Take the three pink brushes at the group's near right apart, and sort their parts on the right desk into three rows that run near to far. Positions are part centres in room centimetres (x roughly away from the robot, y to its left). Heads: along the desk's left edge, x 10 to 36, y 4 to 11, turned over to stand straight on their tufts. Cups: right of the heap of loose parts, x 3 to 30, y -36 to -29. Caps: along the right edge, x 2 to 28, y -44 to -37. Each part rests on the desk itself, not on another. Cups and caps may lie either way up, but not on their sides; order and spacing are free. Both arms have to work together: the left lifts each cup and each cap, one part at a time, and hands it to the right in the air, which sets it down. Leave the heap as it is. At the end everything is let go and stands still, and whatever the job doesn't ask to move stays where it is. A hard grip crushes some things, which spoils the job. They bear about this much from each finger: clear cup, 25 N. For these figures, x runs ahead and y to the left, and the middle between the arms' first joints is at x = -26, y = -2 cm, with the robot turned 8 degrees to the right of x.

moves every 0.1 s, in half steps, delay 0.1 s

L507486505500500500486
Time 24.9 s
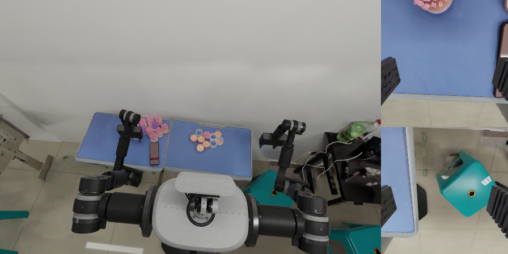C560 R625801383502600501600499495080e628782315 L405806392498600495600502493076e401784330

L518478509500502500486
L541460528500514498495
L561446541500524498500
L580458559504540497500
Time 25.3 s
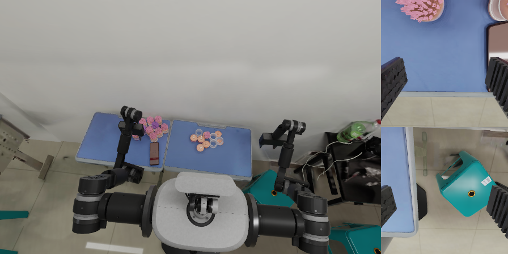C560 R625801383502600501600499495080e628782315 L414797399498600496598501478068e404779337

L595478569503554495500
L598488570502556498500e530454554
L600490570502556498500e530450554
L601492570502554498500
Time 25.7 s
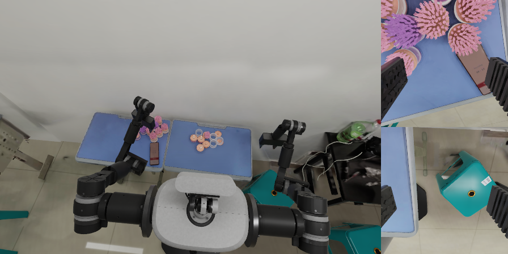C560 R625801383502600501600499495080e628782315 L432794412499600498582499443068e409770348

L598492570504554497500
L586508560502540500500
L573524552500524502500
L549526531500512500500
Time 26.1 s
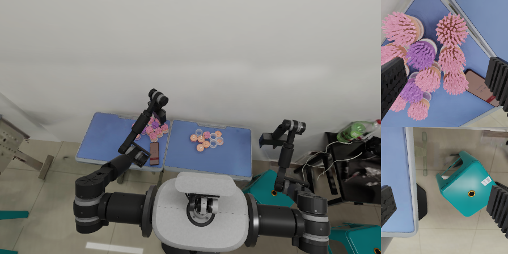C560 R625801383502600501600499495080e628782315 L450796426500600500560500420068e414761356

L528524514
L515516504e497494505
L506508497e493496505
L500504498
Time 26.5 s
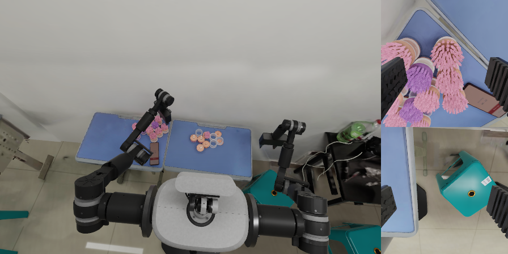C560 R625801383502600501600499495080e628782315 L454799428500600500559500419068e416758358

L504504497
L504506497
L502504498
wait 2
L500514498500504500500
L497528496500508500500
L491554491498528500500
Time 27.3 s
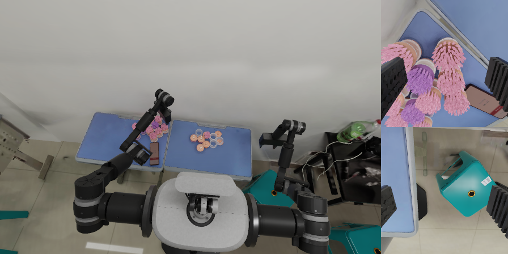C560 R625801383502600501600499495080e628782315 L455801428501600501557501418068e414759357

L486576486498548500500
L486574490500528502500
L491566495
L497544496
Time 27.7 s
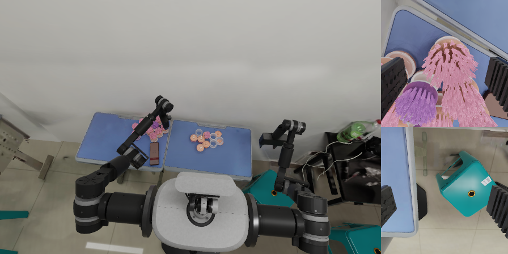C560 R625801383502600501600499495080e628782315 L453815427501600501538501408068e411763355

L497528496
L498514498
L500504498
hold
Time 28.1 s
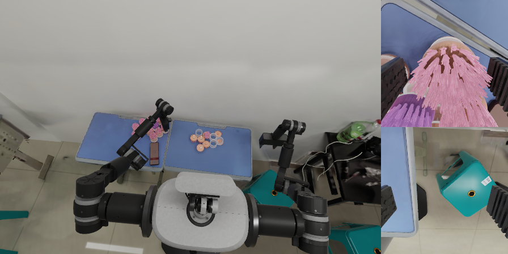C560 R625801383502600501600499495080e628782315 L453819427501600501538500408068e410765354

hold
L500500500498500500494
L500500500500500500494
L500500500500500500489
L500500498500500500489
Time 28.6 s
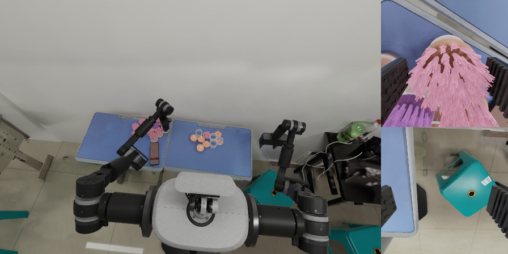C560 R625801383502600501600499495080e628782315 L453819427500600500538500408057e410765354

L500500500500500500489
L500500500500500500489
L500500500500500500489
L500500500500500500494
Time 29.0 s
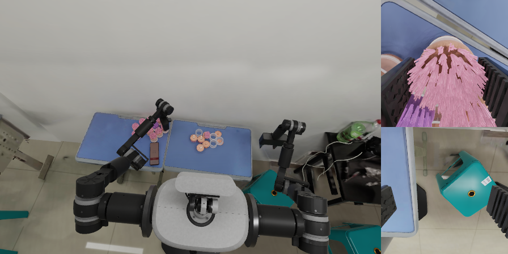C560 R625801383502600501600499495080e628782315 L453819427500600501538500408049e410765354

L500500500500500500494
L500500500500500500494
L499500520500500500504
L496500539
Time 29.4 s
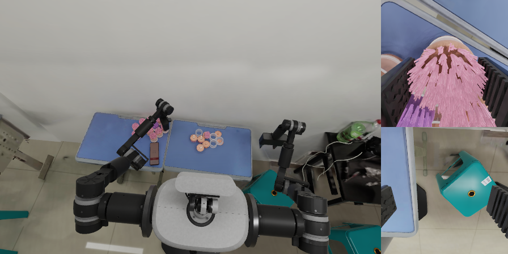C560 R625801383502600501600499495080e628782315 L453819428500600501538500407050e411764354

L496500527500476500500
L499502508500454500500
L502502500500436500500
L502502498500420500500
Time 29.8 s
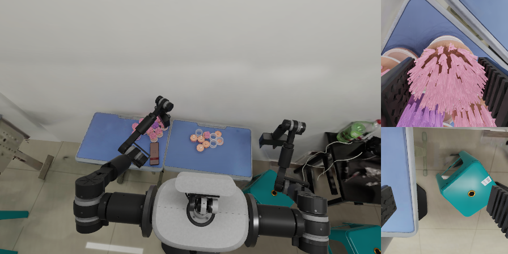C560 R625801383502600501600499495080e628782315 L451819432499600501573501431050e415762355

L504504497500418498500
L506504499500418498500
L506504499500418498500e518502495
L506504497500418498500e514502496
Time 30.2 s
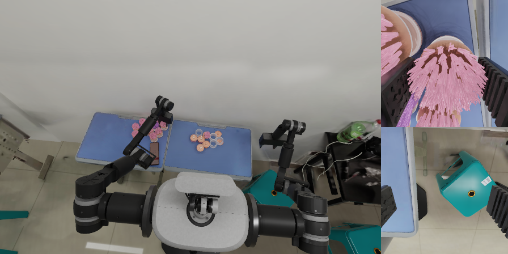C560 R625801383502600501600499495080e628782315 L451819433500600502600500491050e421763353

L498502498498418500500
L501504496498416498500
L503496495500442498500
L506488497500470498500e494500503
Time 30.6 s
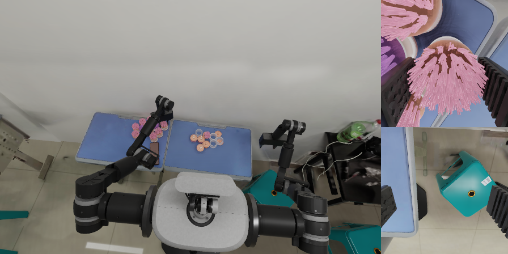C560 R625801383502600501600499495080e628782315 L452819432500600500591499542050e424764352

L504494499500486500500e487498506
L496496503
hold
hold
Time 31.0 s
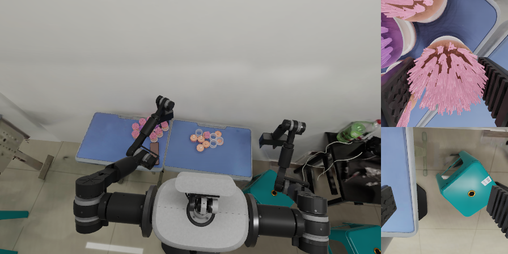C560 R625801383502600501600499495080e628782315 L452819431500600500590500544050e424764352

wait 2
R482496501500500500489 L498488500
R466492501500498502489 L500474500
R432484504501490510500 L505448495499502494500
R406476506503486518500 L511426490500504490500e480488513
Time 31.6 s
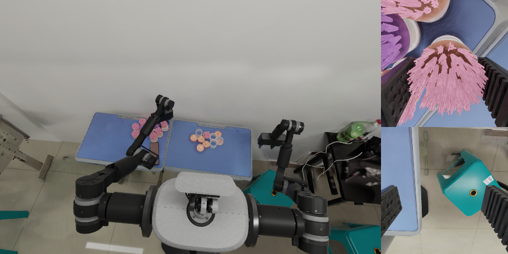C560 R618800383499600501600501497070e625783316 L452813430501600499590499544050e423764352

R388472509507474533500 L527426476499510470500e469510497
R380470508511462545500e458502504 L534434458499514452500
R389472504516460552500e465510493 L536450456500514443500
R400474505520458554500 L536464458501516441500
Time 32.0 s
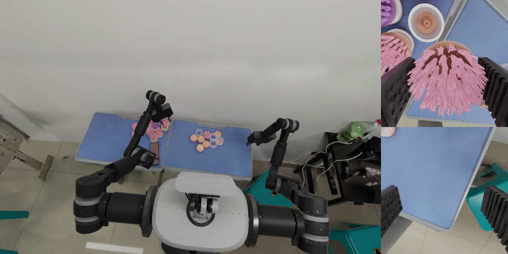C560 R593793385467594506592531525070e615783317 L460798423533594497589470535050e419767350

R399478503526460555500 L532466459501514441500e474540461
R399476503529462556500 L530466459503512441500e474540459
R401478501532466554500 L526468458506512445500
R401478503536470553500 L530468457506510443500
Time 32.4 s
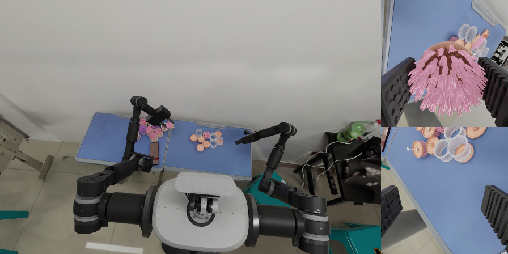C560 R569786387426566510556553564070e603787312 L468789413574567493566429522050e417776340

R401478501538472553500 L532466459507508440500
R399476501541476555500 L532466459507508442500e498538448
R399476501543482554500 L532466457507506442500e498536446
R401478501545486554500 L528470455509504442500
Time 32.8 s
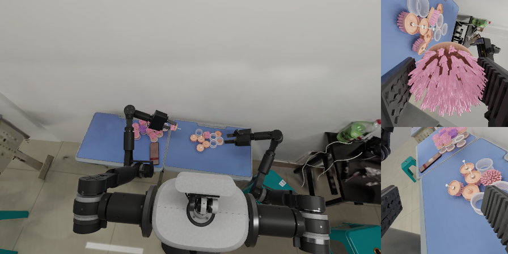C560 R550781388406532511526543586070e593790305 L475781405594533491534407514050e419782331

R399476501547490554500e447506459 L530470457509502442500
R399474501547494554500e453502467 L536468458507502440500
R393476498544498548500 L551462460507500442500e528524445
R383470503539502545500 L565458460508498444500e530522443
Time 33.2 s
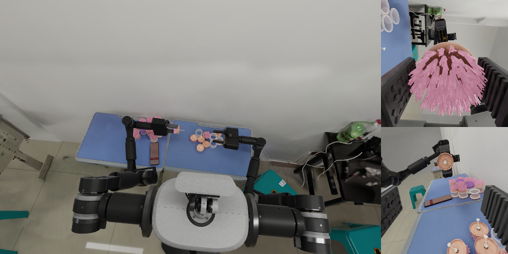C560 R529776389401490512510513599070e580789299 L483771397599489491489401504050e426787320

R381464504527502534500 L567474464505500465500
R384462505515502522500e464484499 L569478477501500482500
R404466506508500511500e490494500 L553480488501500492500e504508485
R423478499 L538486494e476512491
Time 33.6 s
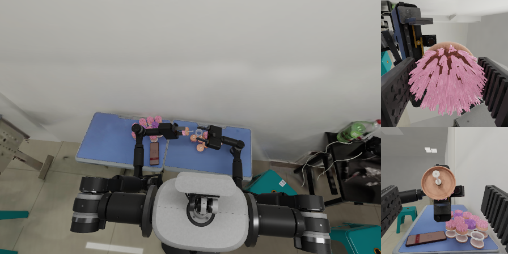C560 R503768390405470510510500599070e570786298 L497765392595470491470405502050e431790313

R450482502 L515502494
R466486501e512504502 L503502495
R484494502e522508501 Le472506500
R495504497 Le472506500
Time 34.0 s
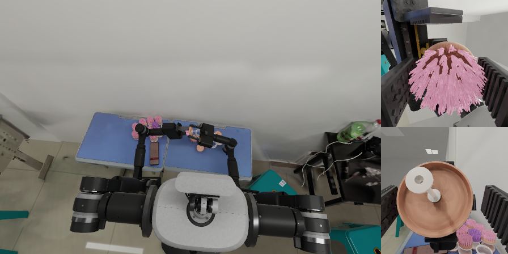C560 R496766391405469509510500600070e569785298 L499765391595470491470405503050e429790313

L498506498
hold
hold
hold
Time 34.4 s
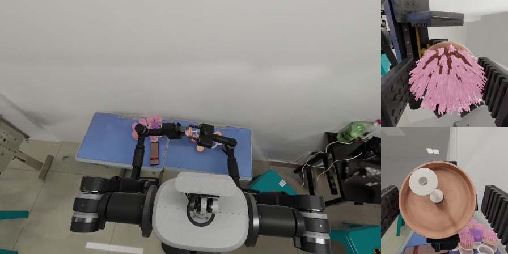C560 R496766391405470509510500600070e570785298 L498766391595471491471404502050e426791313

hold
hold
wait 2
R501494496500500500495
R503488493500500500495
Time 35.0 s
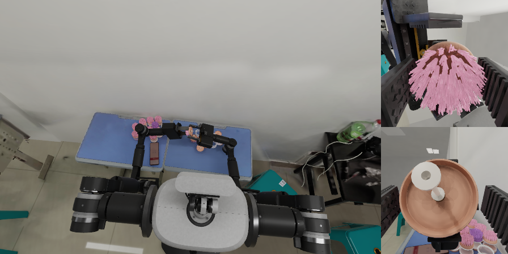C560 R497765391405470509510500600067e571786298 L498765391595471491471404502050e426791313

R503492495500500500490e519510495
R502498500500500500490e520508499
R500504498500500500490
R500500500500500500490
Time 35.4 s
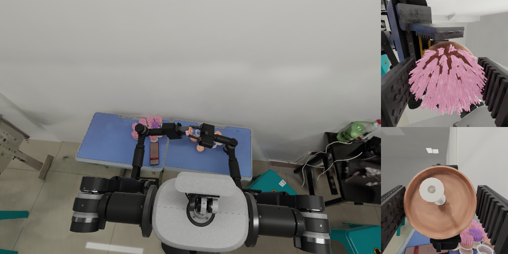C560 R498765390405470510510500599052e573787298 L498765391595471491471404502050e426791313

R500500500500500500490
R500500500500500500490
R500500500500500500495
R500500500500500500495 L500500500500500500517
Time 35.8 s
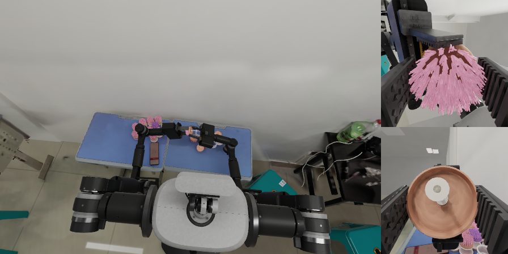C560 R497765390405470510510500599050e573787298 L498765392595471491471404502050e425791313

R500500500500500500495 L500500500500500500517
R516504498500500500505e536514499 L482506503500500500506e454506503
R530510496e552518498 L464512503e436508506
R557534489499500494500 L429536515510498515500
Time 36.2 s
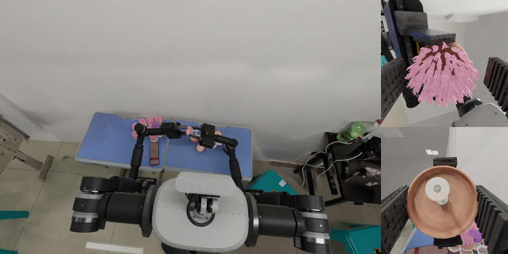C560 R500765390405469510510501599050e578789297 L495765392595470491470405502066e418791315

R581542486499502490500 L407544528520496525500
R528564470495504468500 L420542544535494543500
R469580458490506449500 L441540553547496560500
R440568452489506441500e543518465 L451532552552504561500
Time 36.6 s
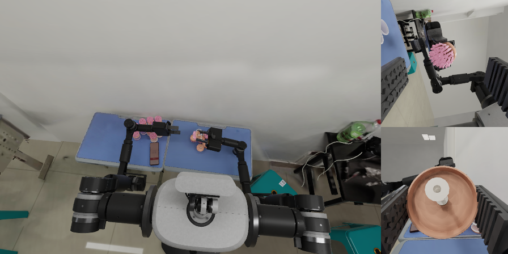C560 R506777385401492514514503599050e588793292 L479777399599504490501403478066e403788323

R433558458489506437500e535508491 L457528551552508561500
R431552458490506437500 L459528551550512561500
R428546462491506439500 L461528548547518560500
R426542463491506439500 L461526548543524560500
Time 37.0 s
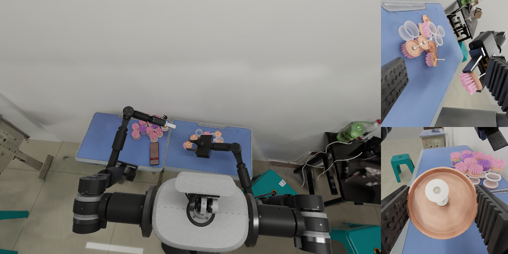C560 R492793376411542518522506597050e590793292 L471785410585551492538428442066e392777338

R426540465493506438500 L459526549540528563500
R432554468493506442500e446460561 L459526551538532563500
R439572473492506447500e448456560 L461524550534536562500
R463590485497502466500 L461524550528538563500
